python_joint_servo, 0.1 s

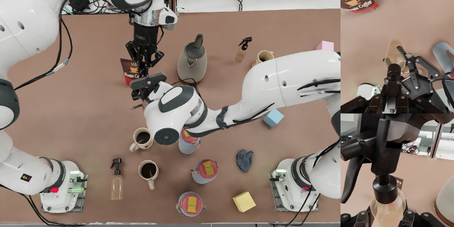R joints 36 20 41 -110 -89 125 114, 339 115 279, 80 25 -55, 30 -95 0, 43. L joints -23 16 -29 -82 -2 75 -29, 332 115 385, -37 18 -91, -41 -91 -1, 15. Camera -89 8 1036, 36 2 -93, -1 -100 -2
right.servo_j([0.628, 0.357, 0.710, -1.923, -1.554, 2.173, 1.981])
right.gripper.move(0.043)
left.servo_j([-0.409, 0.286, -0.503, -1.424, -0.040, 1.310, -0.498])
left.gripper.move(0.015)

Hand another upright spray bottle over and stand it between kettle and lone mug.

right.servo_j([0.628, 0.348, 0.710, -1.933, -1.553, 2.168, 1.988])
right.gripper.move(0.002)
left.servo_j([-0.409, 0.286, -0.504, -1.424, -0.040, 1.310, -0.498])
left.gripper.move(0.000)
